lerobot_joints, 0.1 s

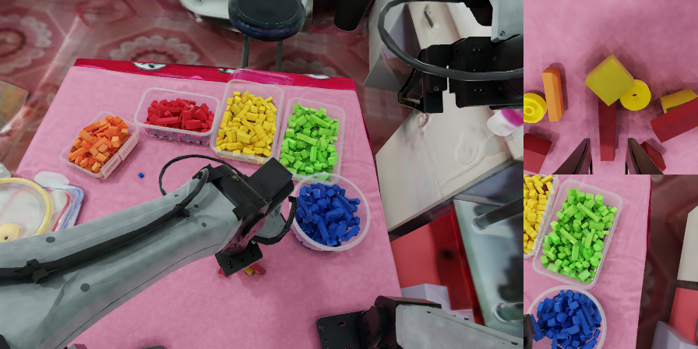R joints -12 77 99 -83 -5 -10, 280 -277 313, 48 -1 -88, -1 -100 0, 98. L joints -53 98 58 -50 0 18, 173 6 33, 0 0 -100, -94 -34 0, 23. Camera 66 12 560, 43 -15 -89, -14 -99 9
{"right_j1.pos": -12.4, "right_j2.pos": 77.5, "right_j3.pos": 98.8, "right_j4.pos": -83.0, "right_j5.pos": -5.3, "right_j6.pos": -10.2, "right_grip.pos": 100, "left_j1.pos": -52.6, "left_j2.pos": 98.0, "left_j3.pos": 58.5, "left_j4.pos": -50.5, "left_j5.pos": 0.0, "left_j6.pos": 17.6, "left_grip.pos": 23}

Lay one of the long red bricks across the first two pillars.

{"right_j1.pos": -12.4, "right_j2.pos": 77.5, "right_j3.pos": 98.8, "right_j4.pos": -83.0, "right_j5.pos": -5.3, "right_j6.pos": -10.2, "right_grip.pos": 100, "left_j1.pos": -52.4, "left_j2.pos": 98.8, "left_j3.pos": 57.5, "left_j4.pos": -48.7, "left_j5.pos": 0.0, "left_j6.pos": 17.7, "left_grip.pos": 22}
